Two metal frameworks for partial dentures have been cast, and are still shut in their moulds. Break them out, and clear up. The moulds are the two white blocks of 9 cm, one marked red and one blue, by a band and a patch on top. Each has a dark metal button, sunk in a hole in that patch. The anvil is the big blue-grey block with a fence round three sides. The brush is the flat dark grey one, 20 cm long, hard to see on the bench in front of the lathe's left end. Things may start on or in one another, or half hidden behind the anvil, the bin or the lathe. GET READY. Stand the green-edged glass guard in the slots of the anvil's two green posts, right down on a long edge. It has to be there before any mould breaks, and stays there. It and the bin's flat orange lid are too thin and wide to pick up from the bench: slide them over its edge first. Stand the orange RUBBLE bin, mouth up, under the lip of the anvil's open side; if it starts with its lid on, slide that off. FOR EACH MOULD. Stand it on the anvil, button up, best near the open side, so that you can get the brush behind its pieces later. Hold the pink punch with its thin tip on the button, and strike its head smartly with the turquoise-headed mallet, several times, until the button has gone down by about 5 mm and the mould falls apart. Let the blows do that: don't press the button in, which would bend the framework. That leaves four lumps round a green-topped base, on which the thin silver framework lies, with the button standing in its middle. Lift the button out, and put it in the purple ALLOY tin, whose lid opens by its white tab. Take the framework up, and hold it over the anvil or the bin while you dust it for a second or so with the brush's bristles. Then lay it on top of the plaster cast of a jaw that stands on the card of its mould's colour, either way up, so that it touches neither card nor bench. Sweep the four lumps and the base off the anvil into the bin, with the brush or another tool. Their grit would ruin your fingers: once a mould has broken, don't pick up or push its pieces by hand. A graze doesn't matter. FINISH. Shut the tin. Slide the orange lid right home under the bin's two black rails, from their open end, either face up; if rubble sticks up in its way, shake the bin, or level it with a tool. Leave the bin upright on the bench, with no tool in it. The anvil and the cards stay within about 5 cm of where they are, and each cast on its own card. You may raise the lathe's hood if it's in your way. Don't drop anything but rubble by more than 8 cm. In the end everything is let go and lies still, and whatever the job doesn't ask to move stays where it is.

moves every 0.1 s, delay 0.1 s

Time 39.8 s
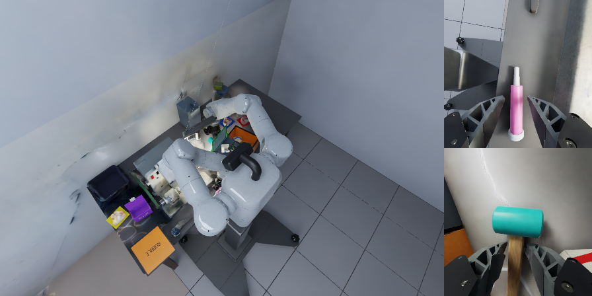C556 R496813478508599490436512575032e536696447 L501813381482598487420493559036e459693371

R502499502
hold
hold
R501493500
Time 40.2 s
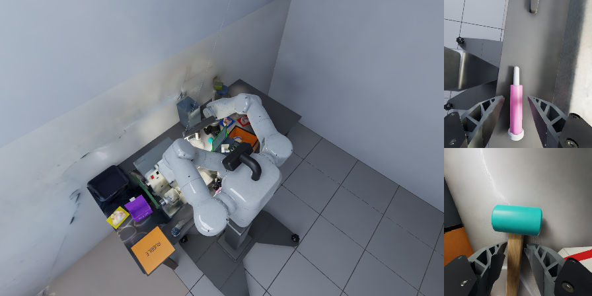C556 R496813479507599491436512576032e536696447 L501813381482598487420493559036e459692371

R500486500
R500482501 L500493500
R500482501 L500486500e493494495
R500490500 L507474499499491498500e492486492
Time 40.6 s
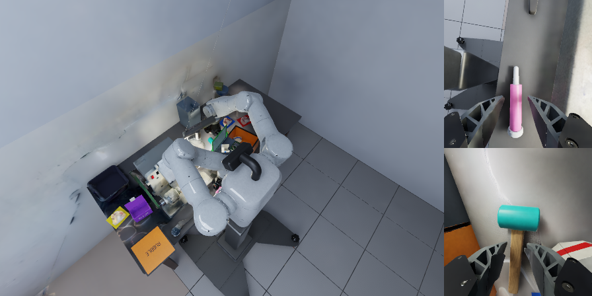C556 R496808479508599491436512576032e537692448 L500811382482597487420493559036e459691370

R500497500 L515465498498482496500
Re494497497 L523459503498471495500
Re493497496 L529457504496462494500
L529458510496459494500e489485488
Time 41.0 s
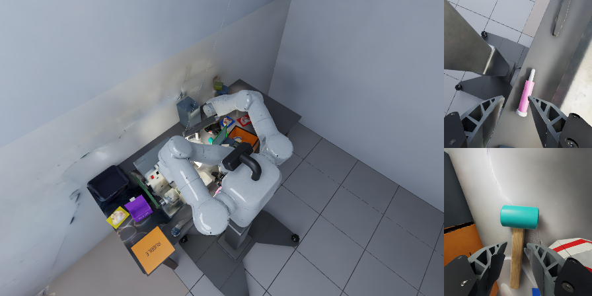C556 R496806479507599490436512576032e537690447 L507799380492597479406500535036e458683368

L527460515497457495500e484494486
L528463516496455494500
L526466519495456495500
L521470524495455497500
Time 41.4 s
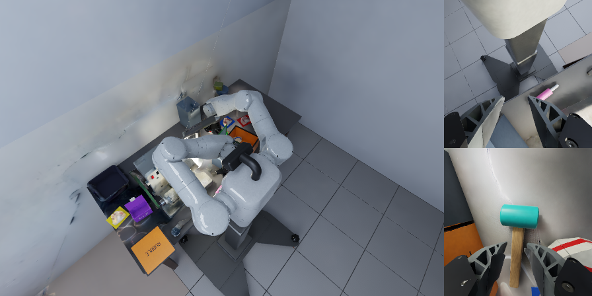C556 R497806479508599491436512576032e536690447 L521781385519595475407509463036e452678362

L520472527496454497500e484510490
Re493497497 L517477531496454497500e482517492
Re493497496 L518480531495454496500
R502499502 L512485537496454498500
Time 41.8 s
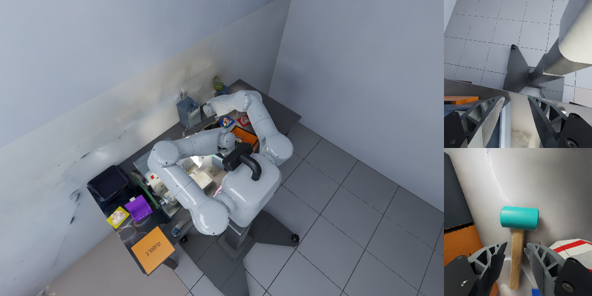C556 R496806479507599491436512576032e535689446 L529771397536592488453507412036e448681359

L507489541497455499500
L503495546497455498500e494537506
L501499549497456498500e497550509
L500502550497455496500
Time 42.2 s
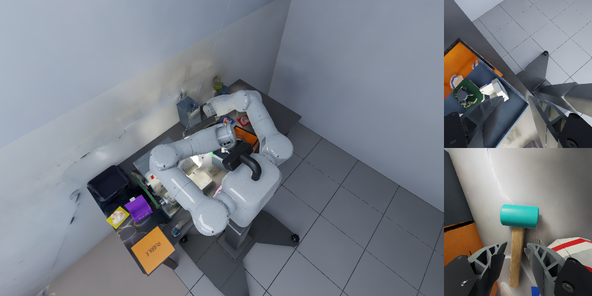C556 R497806479508599491436512576032e535689446 L530767416537592511520504402036e446689360

L498503551498456497500
Re494499497 L493506548498459498500
Re493499497 L489507550499459500500
L491507537499468500500e520495515
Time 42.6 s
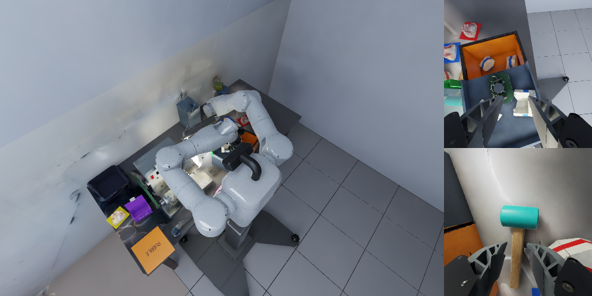C556 R496806479507599491436512576032e534689446 L529768435530591529569500428036e450698365

L495506524499478500500e517483511
L493504511500492502500
L497502502
hold
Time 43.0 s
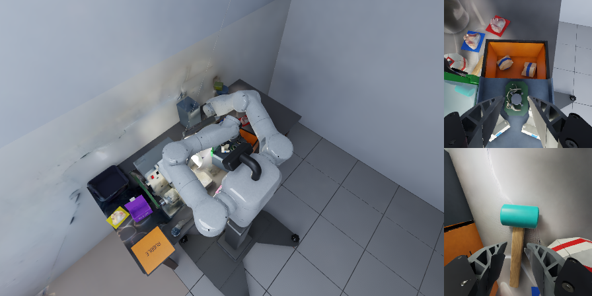C556 R497806479508599491436512576032e533688445 L527769443522591535585500448036e455696368

hold
hold
hold
L500511498
L500520497500502500500
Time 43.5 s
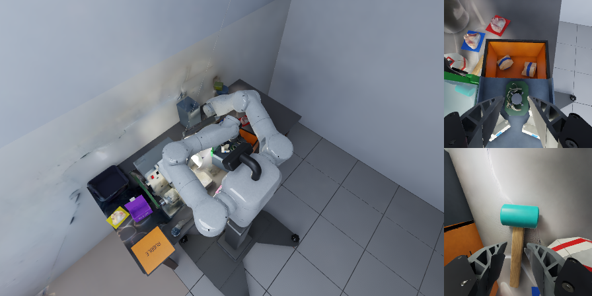C556 R497806479508599491436512576032e533688445 L527770443522591535585500448036e455696369

L501525497e503500502
L500524498e505497503
R500493500 L497514500
R500486500 L498505499
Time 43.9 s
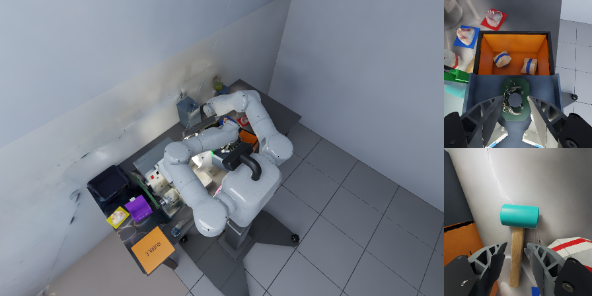C556 R497806479508599491436512576032e534687445 L527778443522591535584500446036e456697369

R509476506499494502500 L501501500500500500473
R519470512499488504500 L501501500500500500473e504489502
R532461518499479506500 L501497500500500500484e505485501
R539456518498472508500 L498493500500500501490
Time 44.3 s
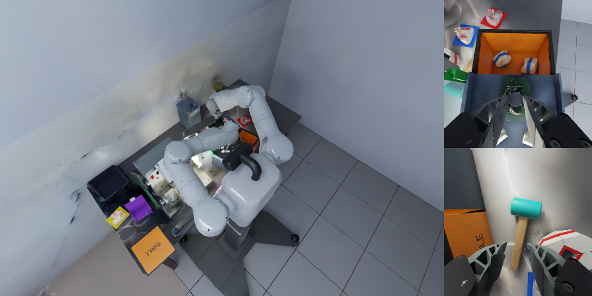C556 R500798481506599490428511569032e538681445 L527779443523591535584499446020e457695369

R543454512498467509529 L500482500500500500490
R542455505499463510529 L502472500500500500490
R537460489500459509516 L495467496501498500490
R533466477501456508500 L489468491501497500490
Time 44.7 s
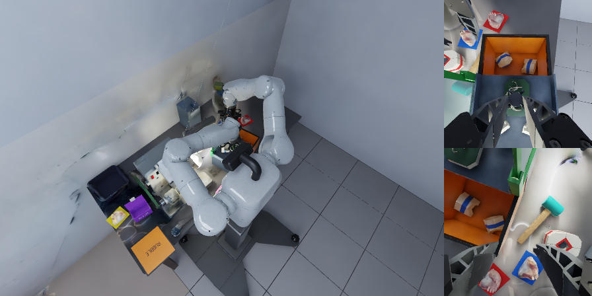C556 R519779485499599489401501515060e560667444 L526771442521592534585500447020e456689368

R522477459501456506500e569493487 L475467478500495501490e483462476
R515485449502458505500e569506488 L464464468500492502490e477456465
R503494439503460505500 L454463464500490503490
R499500436505462503500 L456464461500489502490
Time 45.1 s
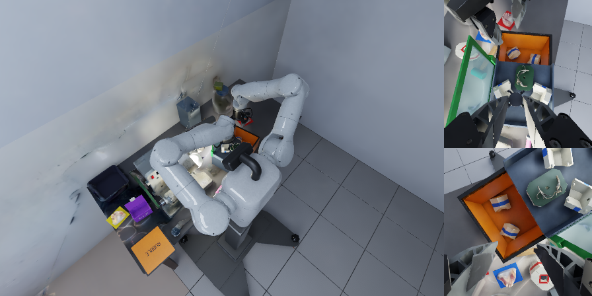C556 R529771468501600492412497453060e584663438 L514758432516592535590501455020e449676357

R496505438504468502500 L455464461501488502490
R495507444504474502500 L454465460501488502490
R497506462503483501500 L453467461501487501490
R498504475501489501500 L453469460501486501490
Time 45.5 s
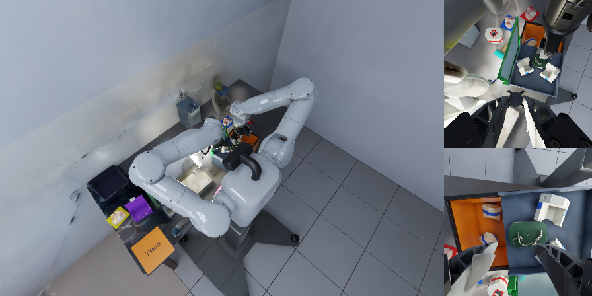C556 R528773446501600499440499420060e594666435 L495744416508593537596503472020e439664335

R498501491501495501500e494493498 L452471460502485501490
R498500497e492489497 L451472460502485501490
R501500503 L449475458502483500490
L447478458503482499490
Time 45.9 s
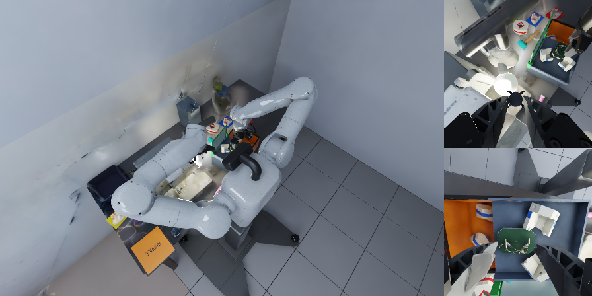C556 R528774441500600499445499416060e593664435 L474732399498592539600505493020e435661307

L447485459503481498490
Re493492498 L447490459503480497490
Re491490497 L446498460503479496490e509529443
L445505461504478496490e510536449
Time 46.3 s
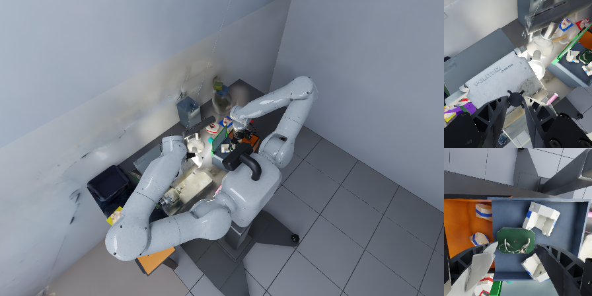C556 R527774441499600499445499416060e592663434 L454727384490591540598503517020e435668283

L446514462504477495490
L448521464504476494490
Re492491497 L451529467504477494490
Re490489497 L452534470504478494490
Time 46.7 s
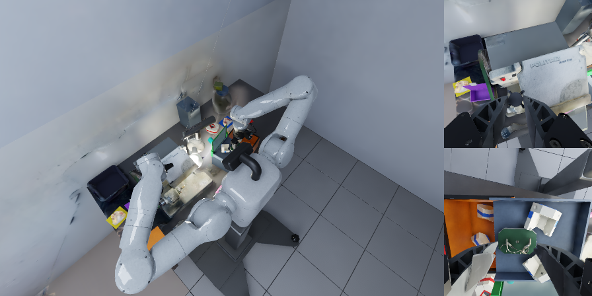C556 R528774441500600499445499416060e591662434 L427733367480590540586496552020e439688264

L456543473503478492490
L458548475503479492490
L463554479503481492490
L466558481503481492490
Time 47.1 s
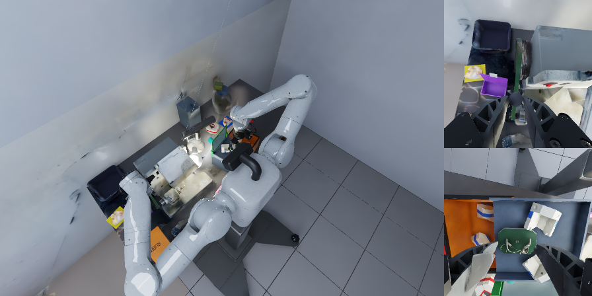C556 R528774442500600500445500416060e590659433 L407750356475589537566488574020e444705257

Re491491497 L469561483502482492490
Re491491497 L472563486502484492490e496488503
L476560489501486493490e489482508
L479559490500488494490
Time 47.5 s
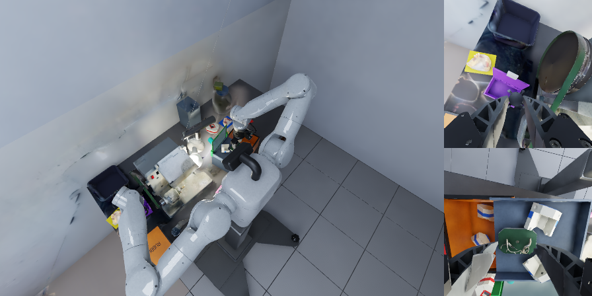C556 R528774442500600500445500416060e588657433 L394773350474590535545479587020e444706257

L486544492500492495490
L492529494499495497490
Re493494498 L496512499500497499490
Re494494498 L499504500
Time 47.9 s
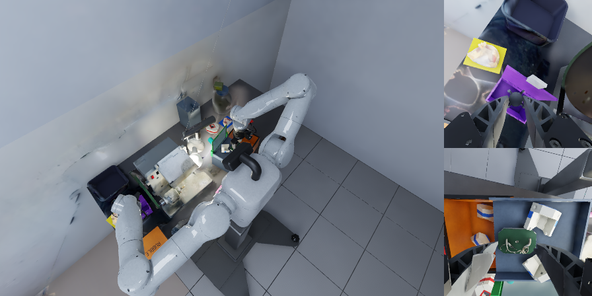C556 R528774441500600500445499416060e588657433 L389788347476592532535478591020e440702261

hold
hold
hold
hold
hold
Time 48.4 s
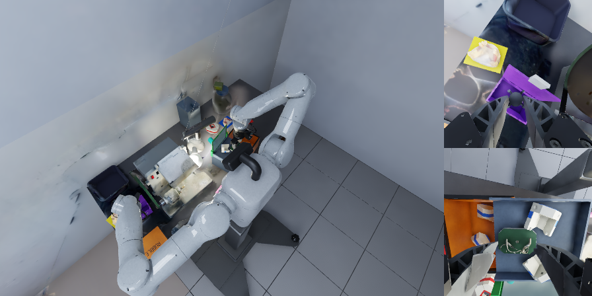C556 R528774442500600500445500416060e587656432 L389789347476592531534478591020e440701262

hold
hold
R499507498500501500500 L500508500
R498513497500502500500 L501517499
R499517497 L502532496
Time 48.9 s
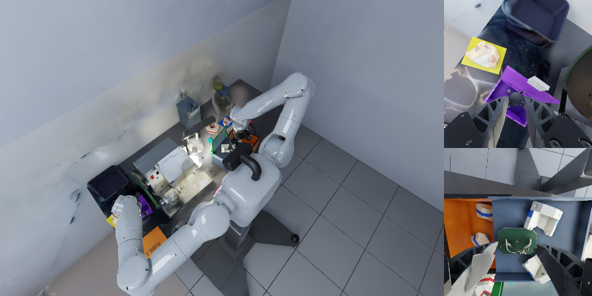C556 R527775442500600500445500417060e586656432 L388790348475591533534477591020e439701262

R499517498 L502542496
R500513498 L503536495
R500509498 L503525495
R500504499 L501512497
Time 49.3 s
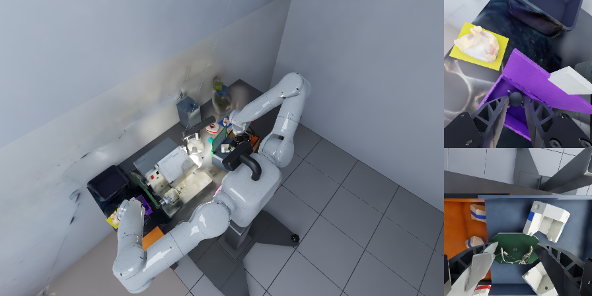C556 R527781441500600500444500417060e583659436 L389803348476591533534476591020e435700268

L501504498
R500501500500501500474 L501501499500500500514e502504498
R500501500500501500474 L501501499500500500510
R501495500500500500484 L501493499500500500506
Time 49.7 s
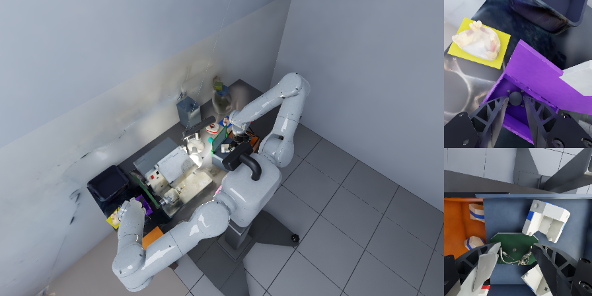C556 R527782441500600500444500417048e583659436 L389805347476592532534477591027e435700268

R502489500500500500489 L501485500
R500484499496500503489 L502474500501498500500
R500483497491499506489 L504467499502497499500
R499486499488500509490 L516474491505489497500
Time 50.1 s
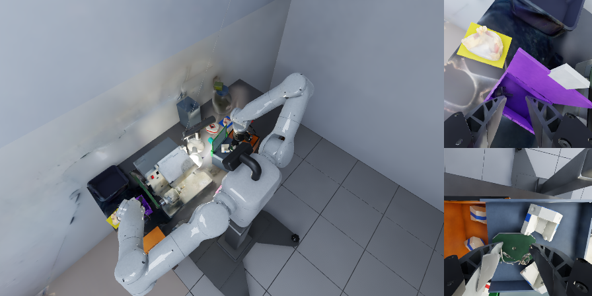C556 R528778440498600495445495417045e587659434 L390799346476592531532478592030e439702263

R499490499487501510490 L527484483506480496500
R500492498486501510490e524513495 L544495474508471491528
R500492497486500510490e517510496 L552498471510465488528
R502492499486500509490 L557506474507463484516e542505475
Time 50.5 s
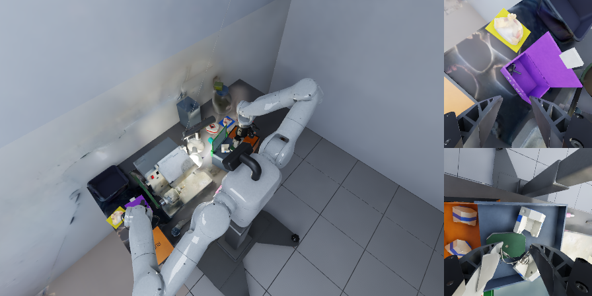C556 R528774438485596475448471420045e598665432 L403794337474592530496468595049e453710251

R501492498486500510490 L559512479504463482500e527492485
R499494499489501508490e504505500 L561519484497467481500
R499496500492501506490e493494501 L564522492494469479500
R503499501496500502490 L560518501491476482500
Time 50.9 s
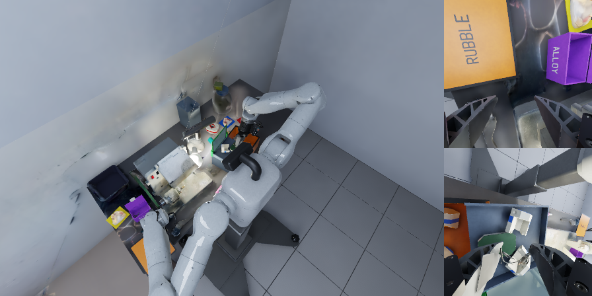C556 R528771437473587458454450427045e603669432 L427800329485597521439475575057e461712245

R502501501 L554515505489481484500
Re485485500 L537509507491489490500
Re480480500 L522505504493495494500
R502501500 L511501504498498497500
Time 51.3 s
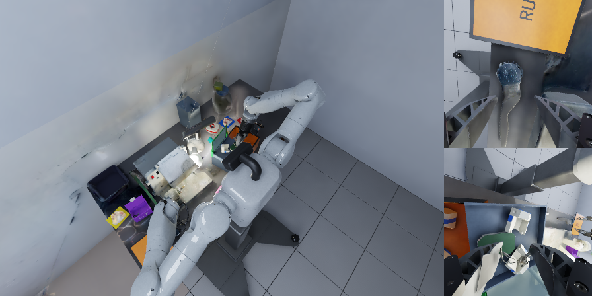C556 R528771437471585456454448428045e600666432 L446806330502600505419498559057e450710253

L501500503
R498499500 L500500501
hold
hold
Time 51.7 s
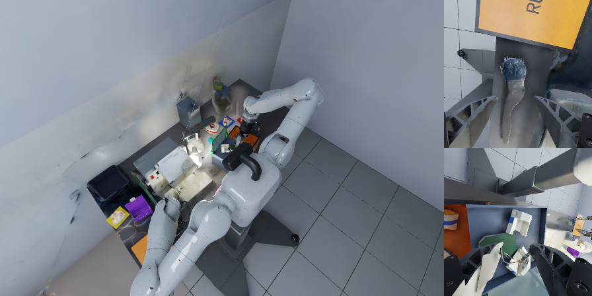C556 R529771437472586456454448428045e598664432 L447806331503600504419500558057e449712254

hold
hold
hold
hold
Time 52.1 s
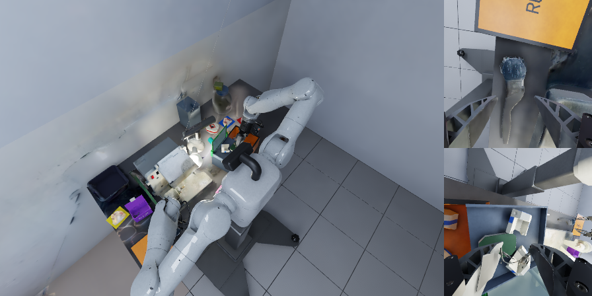C556 R528771437472586456454448428045e597663432 L447806331503600504419500558057e448712254

hold
L501509500500501500500
L502518500500503500500
L501522498
L499522499e514532498
L501513500e513526497
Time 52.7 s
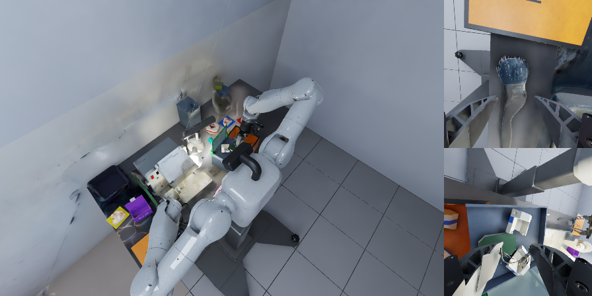C556 R528771437472586456454448428045e597663432 L448812331502600504421499561057e448715255

L502504501
L499500500500500500465
L499500500499500500465
L499500499499500500479
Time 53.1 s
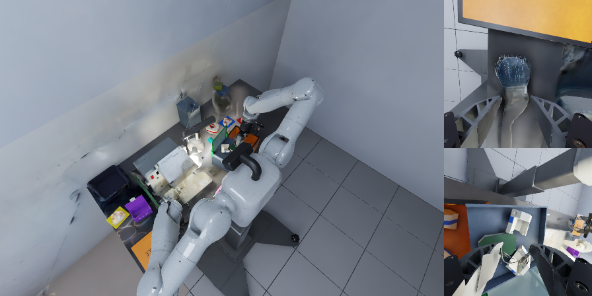C556 R528771437472586456454448428045e597663432 L448815331503600504421500561039e451721254

L499500500500500500490
L499500499500500500490
L499500499500500500490
hold
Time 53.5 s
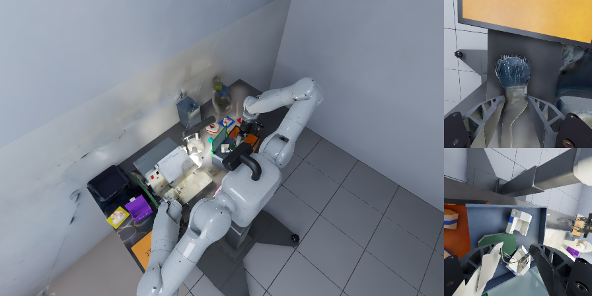C556 R528771437472586456454448428045e597663432 L448815331503600504420500561033e451721254

hold
L497496496
L495491493499501499490
L486492483495506496490e499493498
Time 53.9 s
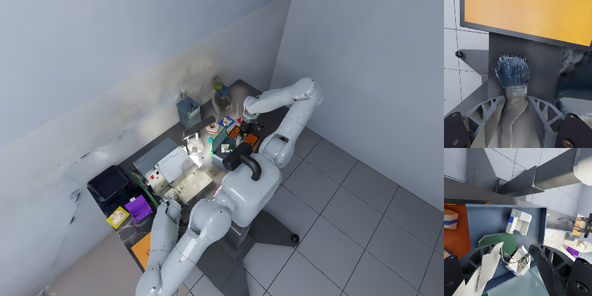C556 R528771437472586456454448428045e597663432 L447814330504600504420501561033e450719254

L480495474491509492490e498498501
L468497474489511499490
L462497479489516506490
L463499485489521513490
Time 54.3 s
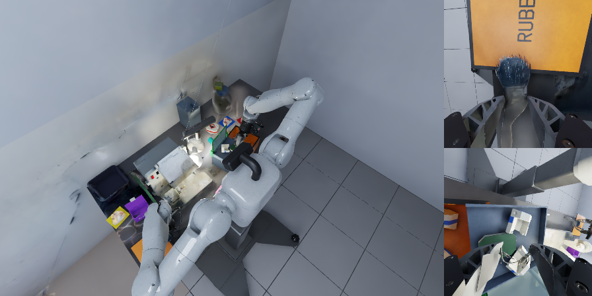C556 R528771437472586456454448428045e597663432 L438812320507599489431513572033e448716255

L462500491490523519490
L471500498493522520490
L476500500494520520490
L483501500496517520490
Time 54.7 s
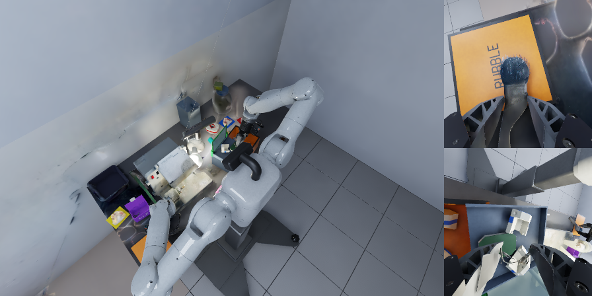C556 R528771437472586456454448428045e597663432 L421811316473594478454508588033e446719258

L489503501498515519490
L493503500498513518490
L494504500498512518490
L494505500498511517490
